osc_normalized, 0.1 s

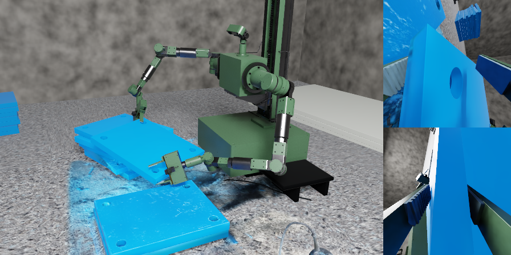R 558 -286 251, 19 89 -42, 29 -46 -84, 50. L 603 261 164, 89 -31 -34, 22 -35 91, 86. Camera 938 1742 965, -32 -88 -34, -94 34 0

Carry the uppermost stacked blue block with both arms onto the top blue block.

[-0.009, -0.001, -0.002, 0.008, -0.005, -0.007, 0.79, -0.003, 0.000, 0.002, 0.000, 0.000, 0.000, -1.00]
